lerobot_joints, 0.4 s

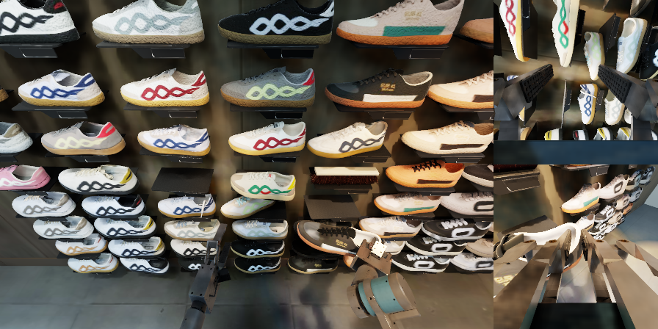R joints 93 -90 -103 -102 -48 68 56, 458 -429 112, 65 -56 -51, -65 -76 1, 17. L joints -66 -92 144 -90 114 43 -20, 461 64 154, 97 -22 -12, -15 -12 -98, 78. Torso joints 28. Base. Camera 51 -1 810, 75 0 -66, 0 -100 0
{"right_j1.pos": 92.5, "right_j2.pos": -90.4, "right_j3.pos": -102.6, "right_j4.pos": -102.2, "right_j5.pos": -48.0, "right_j6.pos": 68.4, "right_j7.pos": 55.7, "right_grip.pos": 18, "left_j1.pos": -65.9, "left_j2.pos": -91.6, "left_j3.pos": 144.4, "left_j4.pos": -89.9, "left_j5.pos": 114.1, "left_j6.pos": 43.1, "left_j7.pos": -19.5, "left_grip.pos": 83, "t1.pos": 27.6, "forward.pos": 0.0, "left.pos": 0.0, "turn_left.pos": 0.0}

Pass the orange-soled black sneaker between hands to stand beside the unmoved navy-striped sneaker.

{"right_j1.pos": 100.5, "right_j2.pos": -100.4, "right_j3.pos": -107.0, "right_j4.pos": -99.7, "right_j5.pos": -49.0, "right_j6.pos": 75.2, "right_j7.pos": 45.7, "right_grip.pos": 0, "left_j1.pos": -65.8, "left_j2.pos": -91.6, "left_j3.pos": 144.4, "left_j4.pos": -89.9, "left_j5.pos": 114.1, "left_j6.pos": 43.1, "left_j7.pos": -19.5, "left_grip.pos": 86, "t1.pos": 27.6, "forward.pos": 0.0, "left.pos": 0.0, "turn_left.pos": 0.0}
